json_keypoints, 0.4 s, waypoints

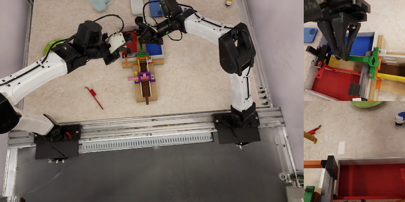R 369 -2 123, -11 86 -49, 99 3 -16, 13. L 297 74 190, 42 -65 -63, -91 -30 -29, 8. Camera -143 -11 912, 28 -2 -96, -8 -100 0
{"right": {"points": [381.9, -105.7, 182.0, 352.9, -2.7, 125.3, 385.0, -1.7, 120.0]}, "left": {"points": [247.3, 152.4, 265.6, 284.6, 69.8, 185.7, 309.7, 78.1, 193.6]}}

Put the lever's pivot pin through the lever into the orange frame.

{"right": {"points": [382.1, -105.8, 182.2, 359.4, -2.6, 124.5, 379.2, -2.0, 121.2]}, "left": {"points": [301.4, 119.0, 290.6, 301.1, 19.9, 222.1, 321.0, 22.2, 221.6]}}
